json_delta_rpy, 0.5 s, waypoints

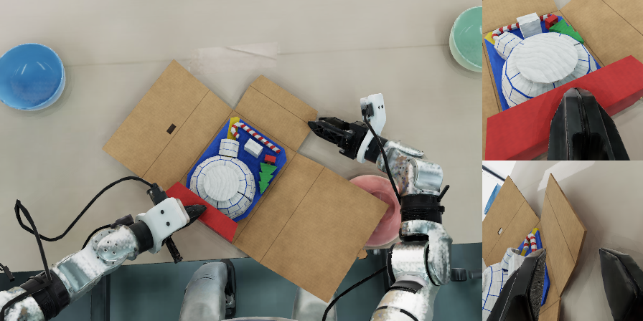R 381 -144 41, 56 75 -34, 34 -59 -73, 41. L 227 76 71, 39 -78 -49, -90 -44 0, 0. Camera 140 12 826, 22 -1 -98, -5 -100 0

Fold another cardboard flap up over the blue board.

{"right": {"position": {"x": 14.7, "y": 21.5, "z": 3.6}, "rotation": {"roll": -2.5, "pitch": -2.8, "yaw": 0.6}, "grip": 0.51}}
